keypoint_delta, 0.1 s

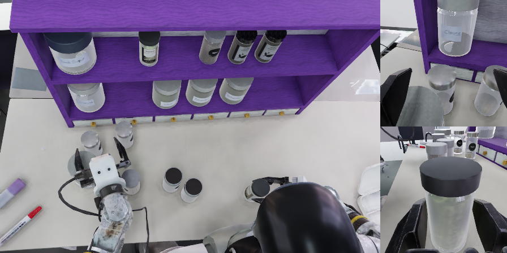R 278 794 181, -98 14 10, 11 0 99, 40. L -115 726 257, -37 17 91, 93 0 38, 81. Camera 859, 12 91 40, 99 -13 0

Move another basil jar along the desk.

R492502518507501496491502416 L525490516498532494492531484
